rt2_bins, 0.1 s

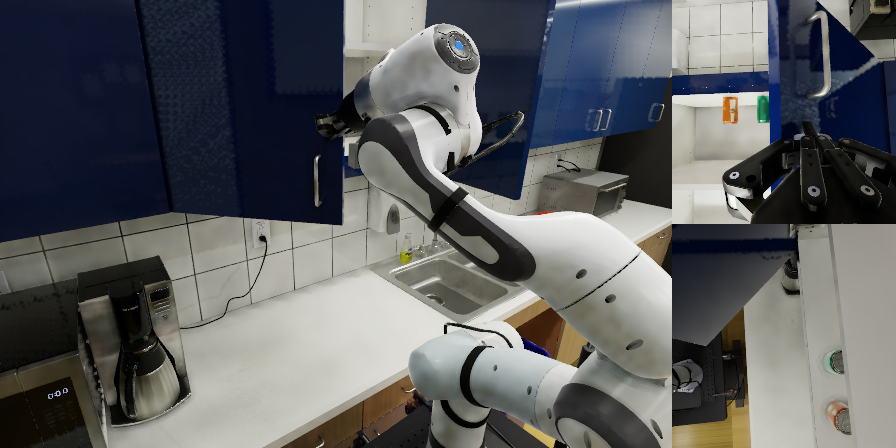R 291 130 766, 91 -9 -40, 11 99 2, 0. Camera -335 572 866, 75 -55 -36, -59 -81 0

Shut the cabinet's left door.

0 146 114 128 128 128 124 255
